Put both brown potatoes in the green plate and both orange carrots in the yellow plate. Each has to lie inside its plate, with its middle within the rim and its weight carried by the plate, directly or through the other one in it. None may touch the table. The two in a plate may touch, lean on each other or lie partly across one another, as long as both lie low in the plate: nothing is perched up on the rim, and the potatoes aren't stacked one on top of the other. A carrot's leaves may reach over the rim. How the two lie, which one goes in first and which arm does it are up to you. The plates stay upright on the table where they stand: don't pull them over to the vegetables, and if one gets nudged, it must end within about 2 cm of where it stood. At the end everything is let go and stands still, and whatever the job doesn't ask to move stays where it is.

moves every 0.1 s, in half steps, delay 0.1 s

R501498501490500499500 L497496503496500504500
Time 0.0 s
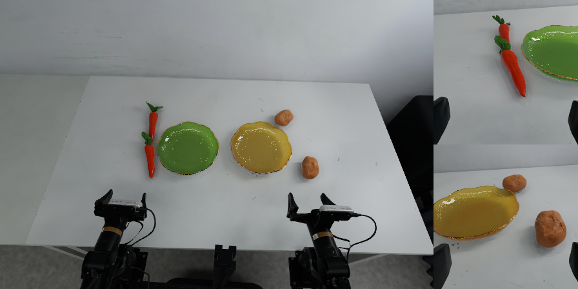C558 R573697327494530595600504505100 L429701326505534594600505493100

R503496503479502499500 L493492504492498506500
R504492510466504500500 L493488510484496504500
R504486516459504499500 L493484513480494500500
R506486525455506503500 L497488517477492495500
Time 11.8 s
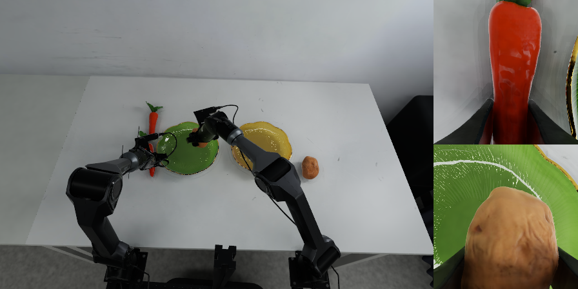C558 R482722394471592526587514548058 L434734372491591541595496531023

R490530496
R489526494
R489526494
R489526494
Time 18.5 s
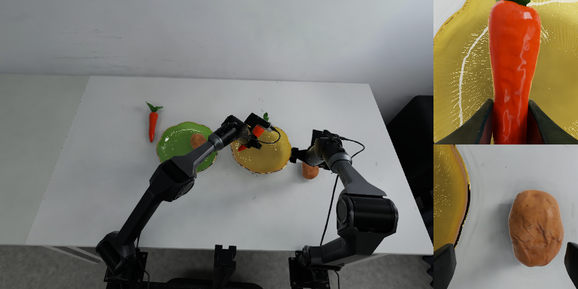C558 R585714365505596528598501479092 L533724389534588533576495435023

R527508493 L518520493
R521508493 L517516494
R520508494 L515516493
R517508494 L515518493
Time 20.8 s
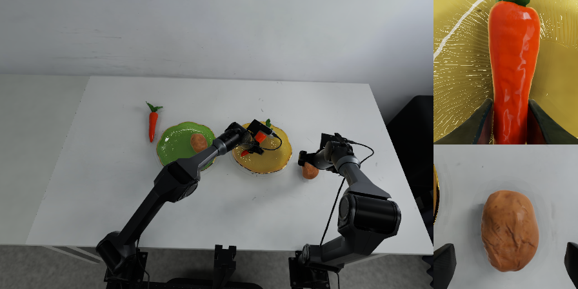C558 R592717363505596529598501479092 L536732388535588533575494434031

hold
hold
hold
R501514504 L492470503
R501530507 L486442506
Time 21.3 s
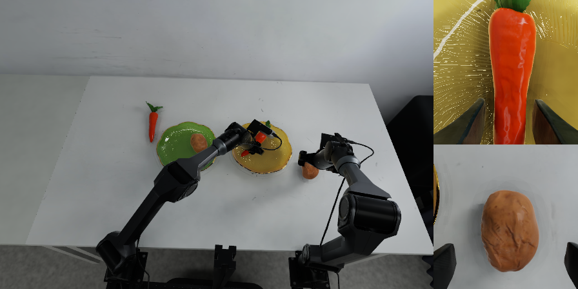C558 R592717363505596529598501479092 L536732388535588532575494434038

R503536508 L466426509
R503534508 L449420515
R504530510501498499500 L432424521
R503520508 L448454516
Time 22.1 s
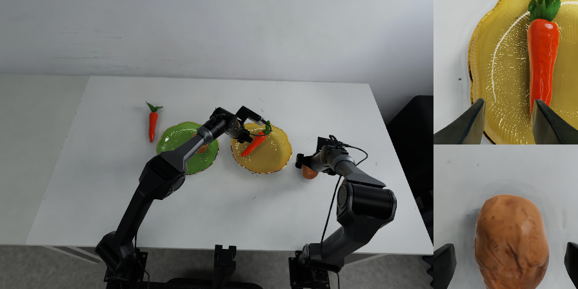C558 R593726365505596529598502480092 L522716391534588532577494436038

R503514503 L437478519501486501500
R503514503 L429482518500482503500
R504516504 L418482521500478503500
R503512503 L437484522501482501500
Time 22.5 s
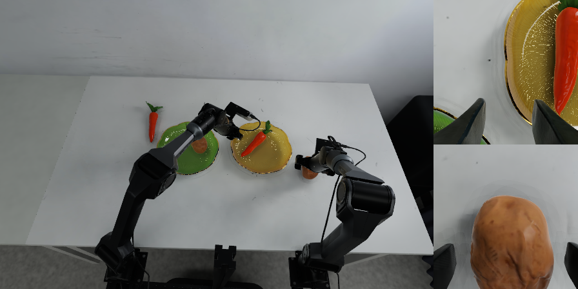C558 R593729366504596529598501481092 L512713392530590532581493442038

R503510503 L431484525504480501507
R503508503 L424486526504478501507
R503510503 L413488526504474504500
R501508501 L432488526504480501500
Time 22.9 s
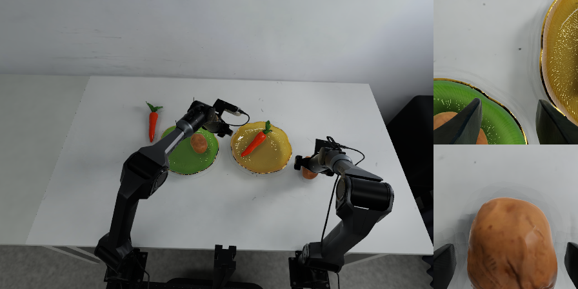C558 R593731367504596529598501481092 L500711395526590535587494451044

R503506500 L431490525506480503505
R503504500 L425490525506480503505
R503504500 L413490526504476501500
L431490525504482501500
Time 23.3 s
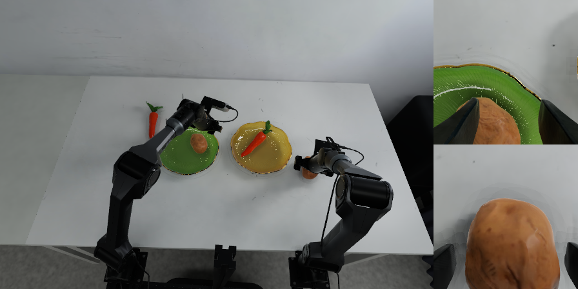C558 R593732367504596529598501481092 L489711397520590537592496461049

L428492525506480503506
L424494523506480503506
L414496525506476503500
L431494522506482503500
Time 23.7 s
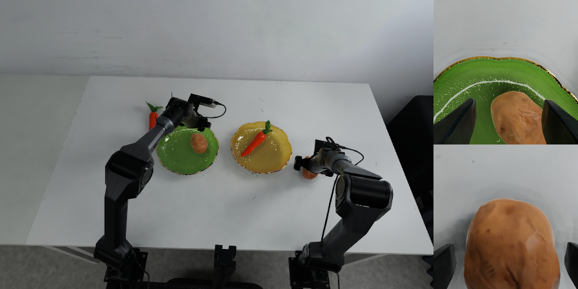C558 R593732367504596529598501481092 L478710400515591540595497470054

R500500500500500500460 L428494525507480501506
R500500500500500500460 L422496525507480501506
R500500500500500500460 L413498526507476501500
R500500500500500500460 L430498523507480501500
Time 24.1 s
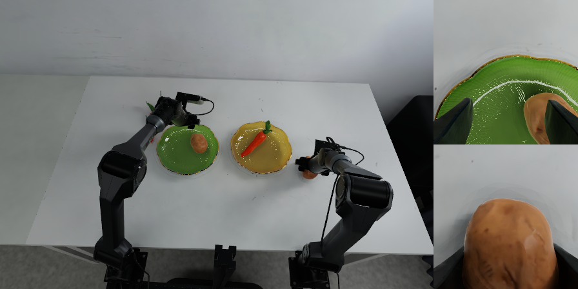C558 R593732367504596529598501481060 L467711403511590542598498481060

R500500500500500500460 L430500523507480501506
R500500500500500500460 L424500523509480503506
L413502526509476503500
L430500523509480503500
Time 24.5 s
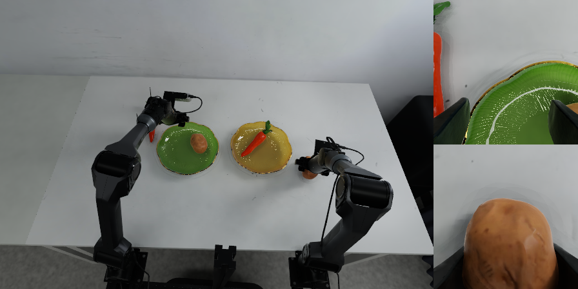C558 R593732367504596529598501481060 L455712406505589544600498491065

L431504525507486501500
L427510526507490501500
L425514528506490503500
L435516523504492501500
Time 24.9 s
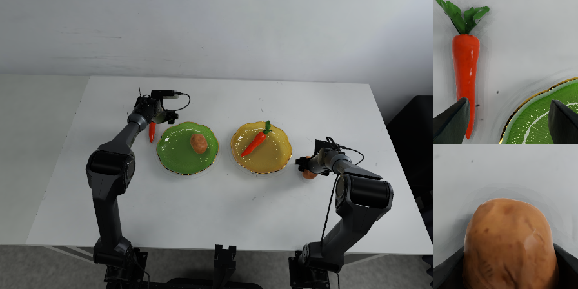C558 R593732367504596529598501481060 L444712409501588548600499500065

L452526520
L466530520
L473532519
L478528517
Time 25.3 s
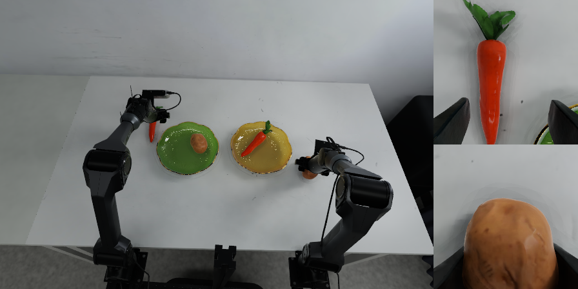C558 R593732367504596529598501481060 L436716412499588548600499503065

L479522516
L480518514
L483516514
L485514516
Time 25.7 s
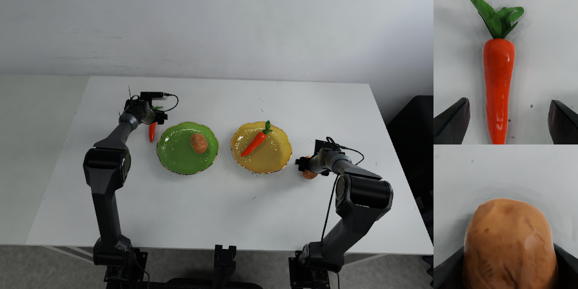C558 R593732367504596529598501481060 L433719413499588547600499503065

L485514516
L486510514
L489504514
L493502513
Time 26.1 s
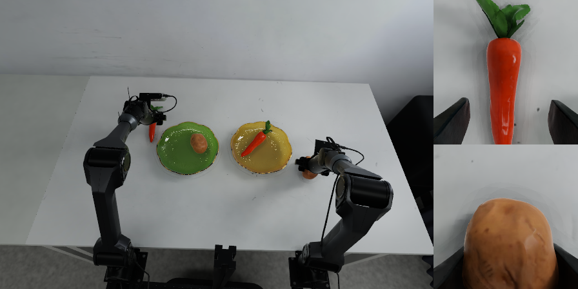C558 R593732367504596529598501481060 L432721413499588547600499503065

L494500511
L494500511
L496500510
L494500509
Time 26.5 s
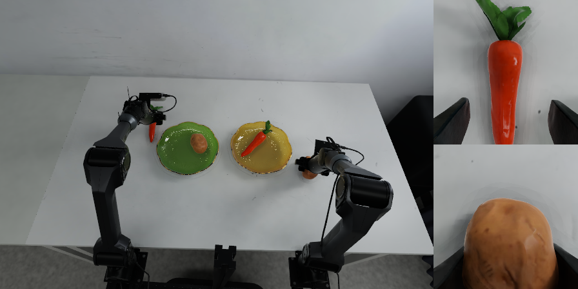C558 R593732367504596529598501481060 L432722414499588548600499503065

L496500504
hold
hold
hold
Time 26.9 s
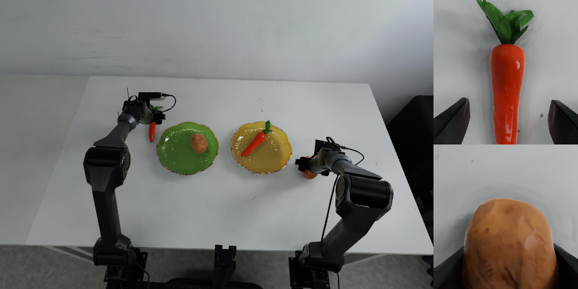C558 R593732367504596529598501481060 L431722415499587549600499503065

hold
R497472500 L500512506
R493442499 L499522510
R475422500 L497528511
R458410509 L496528510
R446412512504498501490 L496524510
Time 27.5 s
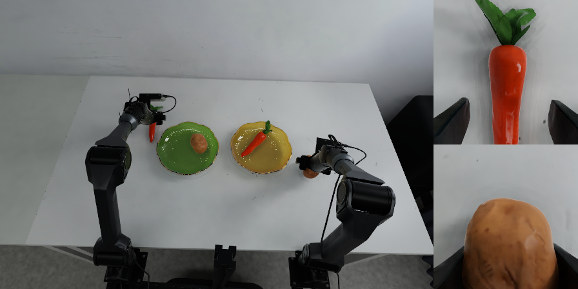C558 R591726366504596527598502481060 L431725416499588548600499503065

R436428511 L499520510
R428440511506496500490 L499520510
R419448511506496500490 L500520508
R446460509506498500490 L499512504
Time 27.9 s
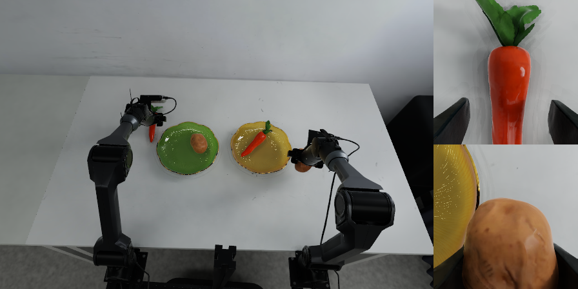C558 R580717367502596528598503483059 L430729418499588548600499503065

R445464510506498500490 L499510504
R436466511506498500490 L499510504
R421464512507496499490 L500512506
R444468512507498499490 L500508503
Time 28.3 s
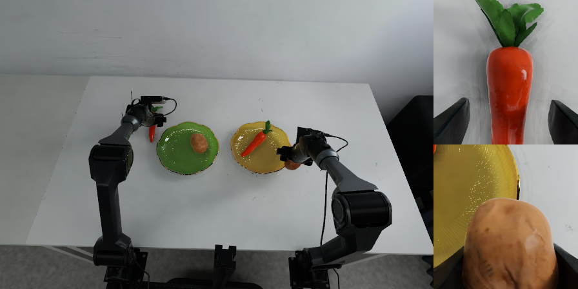C558 R570714368500596529599504485059 L430731418499587548600499503065

R444472512506498500490 L500506503
R435474512 L500506503
R421474512506498500490 L500508503
R442482511 L500506503
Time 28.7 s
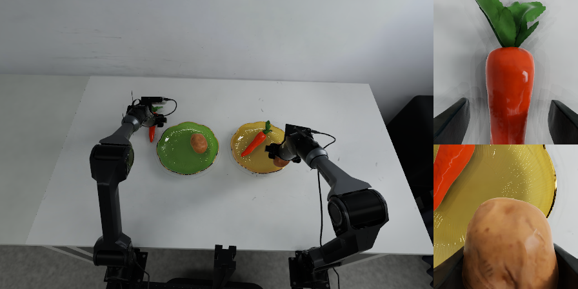C558 R559711369499595531599505486059 L430732419499587548600499503065

R442486511 L499504501
R434486511504498499490 L499502501
R419484511 L500502500
R442486508
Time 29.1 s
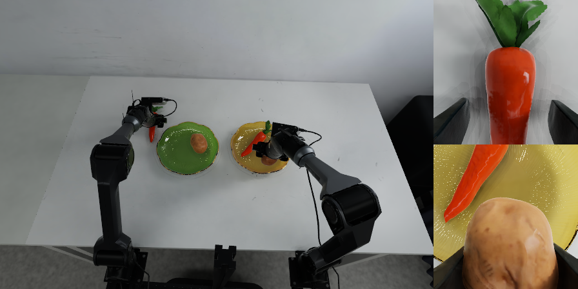C558 R547710370498595532599506488059 L430733419499587548600499503065

R442486511
R435486512503500500490
R420486514504498501490
R441486509
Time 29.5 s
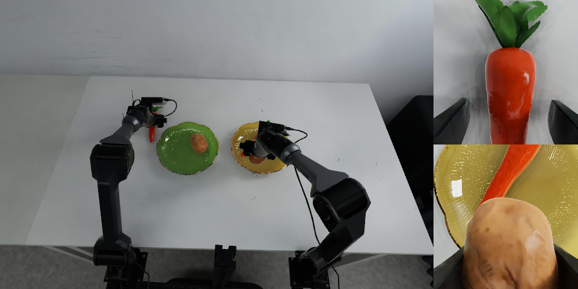C558 R536710372498595532599506489059 L430733419499587549600499503065

R441488509 L500502500499500501460
R432488509 L500502500499500501460
R421488512504500499490 L500502500499500501460
R442488508 L501500499499500501466
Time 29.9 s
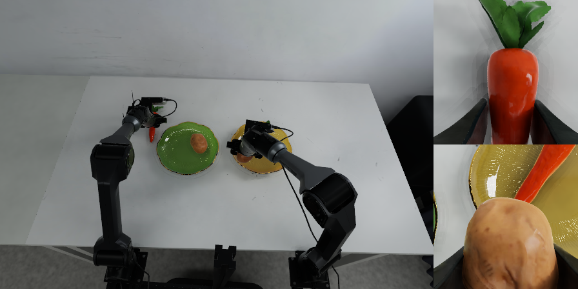C558 R525710373496594533599507490059 L430733419499587549600499503033

R442488508504498499490 L501500499500500500469
R434488511 L499500499500500500469
R419488511506498500490 L499500499500500500469
R441490506506498500490
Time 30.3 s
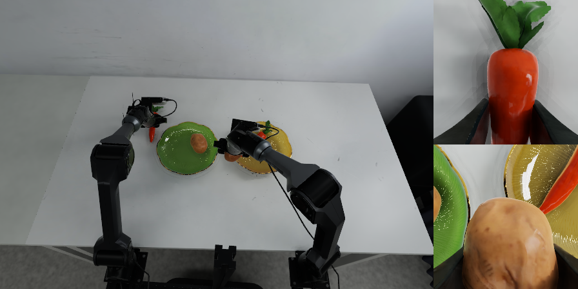C558 R514710374496594533599508491059 L430733419499587549600499503031

R441490506
R432490509506500500490
R419490511506498500490
R443492506
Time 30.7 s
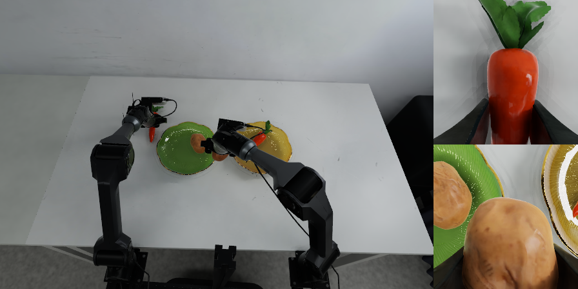C558 R503711375495594534599508493059 L430733419499587549600499503031

R441492506
R434494508506500500490
R419496511507498501490
R443494506506498500490
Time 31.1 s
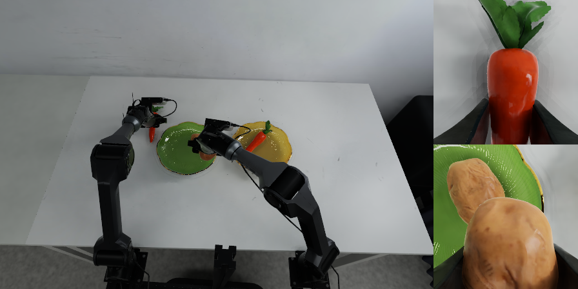C558 R491712376493593535599509494059 L430734419499587548600499503031

R442498505506498500490
R435500506506498500490
R422504511507498501490
R425522508506498500490
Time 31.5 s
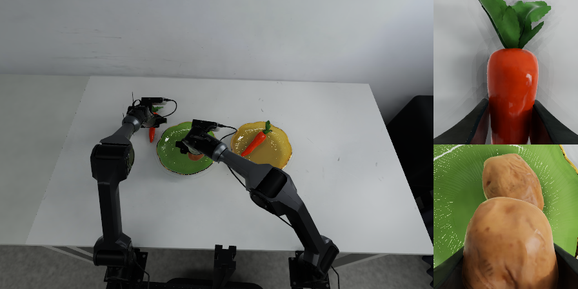C558 R480715378492593536599510497059 L430734419499587548600499503031

R434530505506500500490
R449530503
R460524503
R475518503
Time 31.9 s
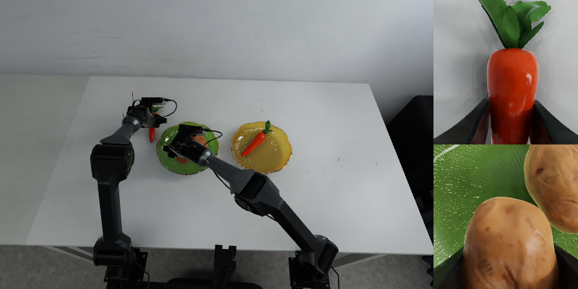C558 R469723378491593536599511499059 L430734419499587548600499503031

R486512506
R493508504
R494504503
R494500503
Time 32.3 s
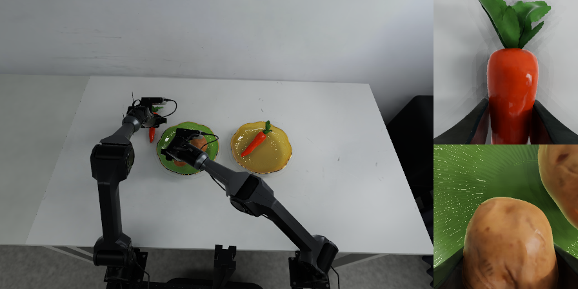C558 R467728378491593536599510498059 L430734419499587548600499503031

R493498504506500500490
R493498504507500501490
R492498506507500501490
R493498504507500501490
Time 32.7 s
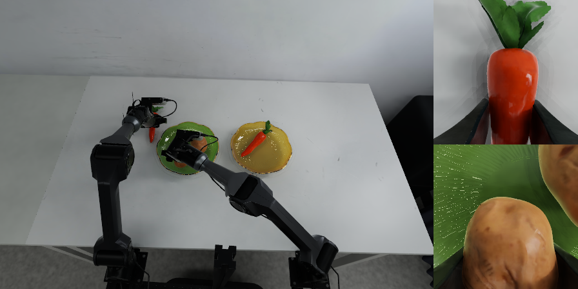C558 R467730378492593536600510498059 L430734419499587548600499503031

R496496501
R497496500
R497494500
R497494500
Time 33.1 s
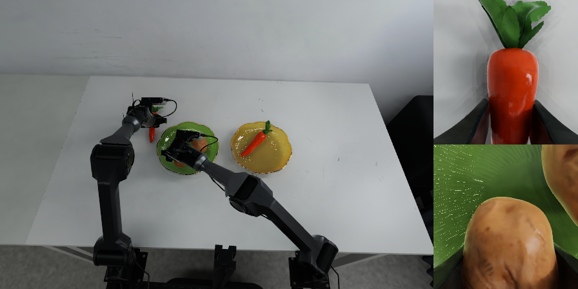C558 R466731379491592538599510498059 L430734419499587548600499503031

R497494500
R499494499
R499496499
R499496499
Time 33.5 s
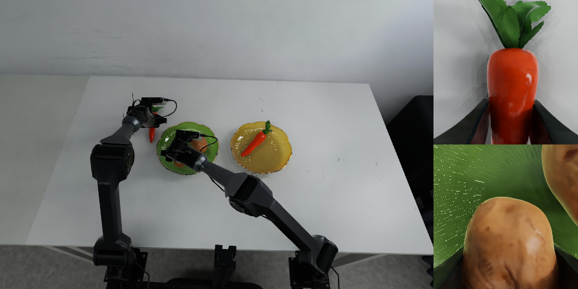C558 R466731379492592539599510498059 L430734419499587548600499503031

R499496499
R500496500
R500496500
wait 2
R500498500500500500516
R500498500500500500516
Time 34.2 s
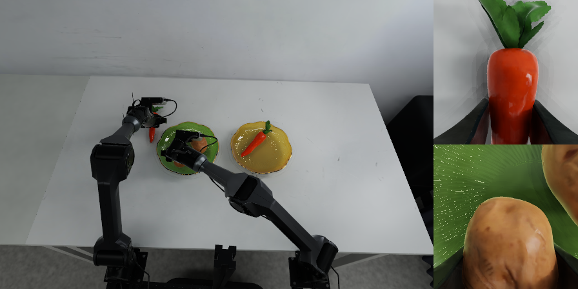C558 R466730379492592539600510498060 L430734419499587548600499503031

R500498500500500500513
hold
hold
hold
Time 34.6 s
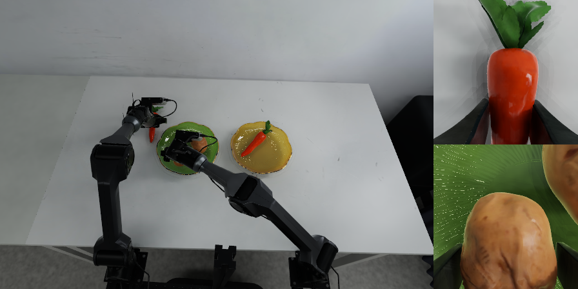C558 R466730379492592539600510498074 L430734419499587548600499503031

R504468499501500501500 L501482499
R507440499501500504500 L501462499
R520412497504510510500 L508436494
R530396493507518515500 L514418491
R538420490502532516500 L530416487496506501490
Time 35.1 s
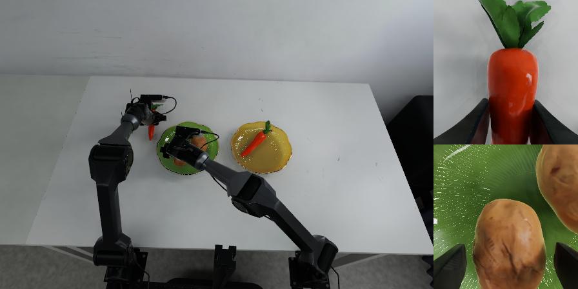C558 R467721378490591541599513496074 L430727419499587549600499503031

R541444493500538514500 L545422483496512501490
R532472495499532510500 L545446483494512500490
R544486492496532504500 L555458478494518500490
R554486491494536503500 L565464474493524501490
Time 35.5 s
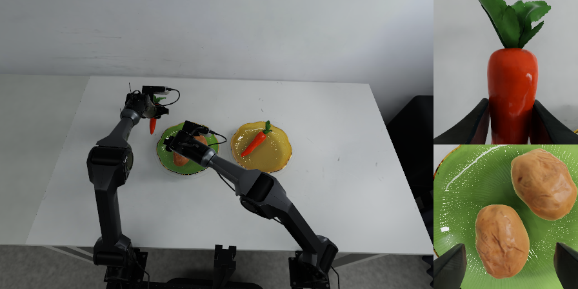C558 R472712376490590543595521479074 L436715418501587549600500498031

R554486491494534503500 L566468475493524501490
R566486489496536501500 L576470474494524500490
R578488486494536500500 L580474472494526497490
R579490488496534499500 L579478471494524497490
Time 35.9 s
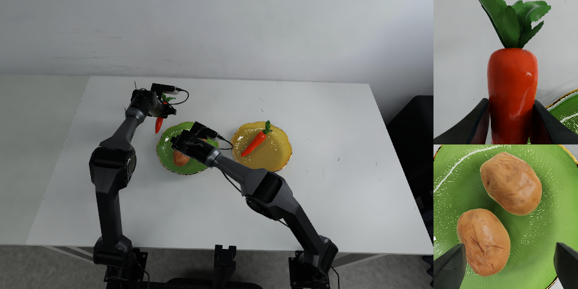C558 R480710372496591542590522462074 L446711414506589546599501485031

R583490486496532499500 L580482472496524499490
R589492484496532499500 L580484472496522499490
R595492481499532499500 L583486469497522497490
R569494489500524500500 L562488477497516497490
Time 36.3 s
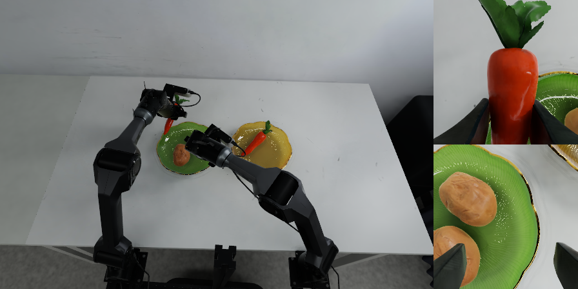C558 R493708368503592539582520446074 L458708410512589544596501472031

R569494489499522499500 L563490475497516497490
R573496488499522499500 L568494474496516499490
R586498481500524497500 L580492469497518497490
R568498488500520497500 L566492475497514497490
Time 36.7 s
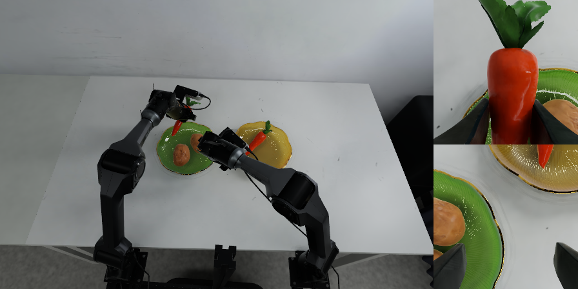C558 R505707364509592537574518435074 L468707407516589542593500464031

R568496488500518497500 L566494475497516497490
R575498486500518497500 L570492474497516497490
R587498482499522496500 L582494471497518497490
R569498487500518497500 L568500474496516499490
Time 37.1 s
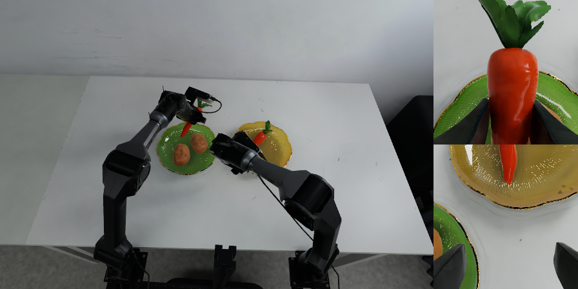C558 R517706360514593535567517428074 L478705404520589541590500456031

R569498487500516497500 L568506474496516499490
R576500482499516496500 L570510471496516499490
R587500479499520496500 L582512468496518499490
R569498487500516494500 L568510474496514499490
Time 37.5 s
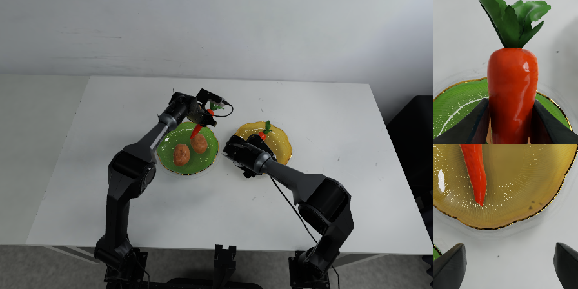C558 R528705357518593533560516422074 L489704400525588540586500448031

R569498487500516494500 L569510472496516499490
R576500482500516494500 L572512472496516499490
R590500476500518494500 L582512468496520499490
R572500484499514496500 L568514471496516499490
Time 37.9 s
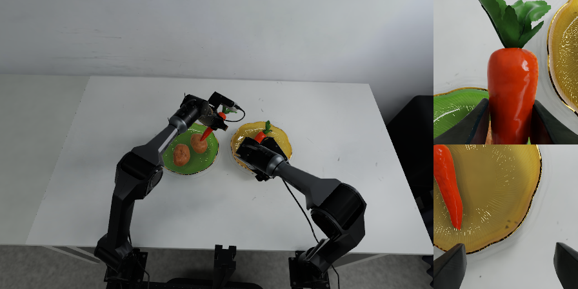C558 R540705353523592531554514417074 L500704397529588538581499441031

R571500485499514496500 L568514471497516500490
R575500484499514496500 L570514471497518500490
R586500478499516496500 L582514468499520499490
R568500482500512494500 L565516471497516500490
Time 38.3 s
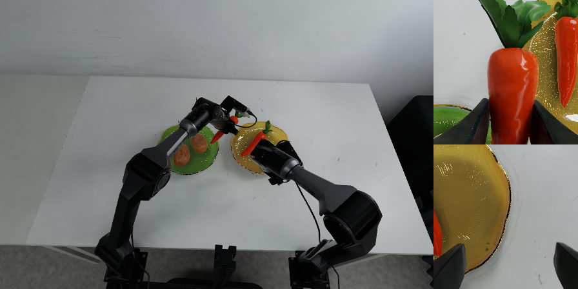C558 R551704349527592528546513412074 L511705393533587537575499434031

R568500482500510494500 L566518470499518499490
R575500481499510496500 L572520470499520499490
R589500478497512494500 L582520468500524497490
R571500482497508494500 L568518471499518499490
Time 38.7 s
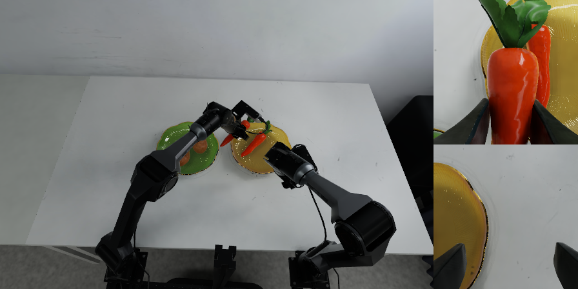C558 R563704346530592526539513409074 L522706390537586535568500427031

R569500481499506496500 L566524470500520497490
R573500479499506496500 L569528470501522496490
R585500476499506496500 L579532468503526494490
R568500482 L568526477503520494490
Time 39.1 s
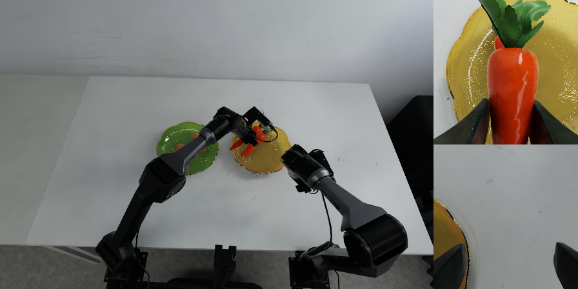C558 R574703342533591524534512407074 L532709386542585531559500420031

R568500482499502496500 L562536480503516494490
R572500481 L556544482503514494490
R573500479497502497500 L556550482504512496490
R566500481 L552548484503512497490
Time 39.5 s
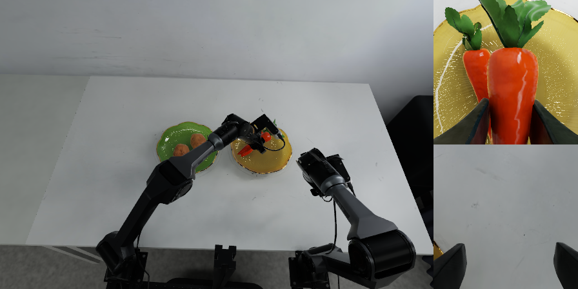C558 R586703339534591523531512406074 L541715383547584529552501414031

R542500488 L538532487500508497490
R532502490 L524528493
R530502490500500500500 L516526496
R530502490 L514530497
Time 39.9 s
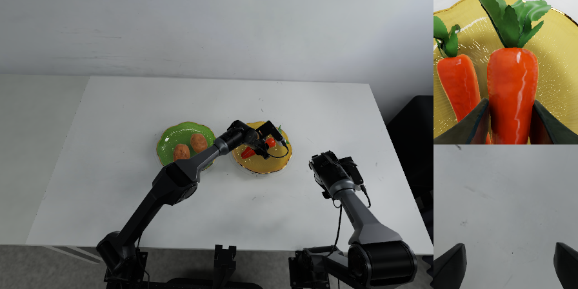C558 R594702336535591522531511405074 L545720381548583528548502412031

R525504491 L511534494
R521504493 L511534491496500501490
R517504491 L510532490
R515504493 L510528490
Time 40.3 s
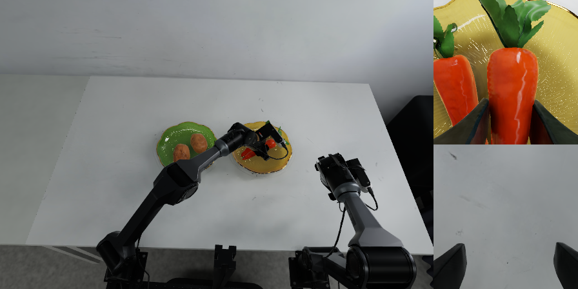C558 R598702335536591522530511405074 L546724381548583528548502412031

R515504493 L510526493
R514504494 L508524494
R508504494 L508522494
R503504497 L507516493
